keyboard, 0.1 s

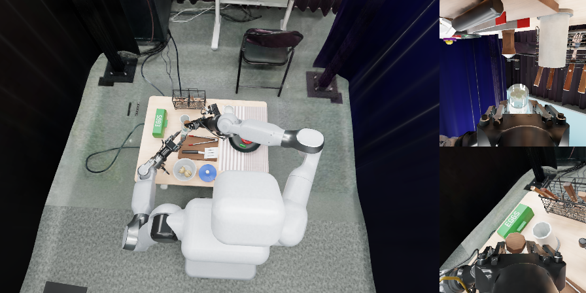R -164 1114 551, -71 63 30, 66 45 60, 40. L -191 1179 527, 67 -17 72, -73 0 68, 38. Camera 1351, 1 94 35, 100 -1 0

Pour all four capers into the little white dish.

R> d4 r10 w4 x40 L> x38
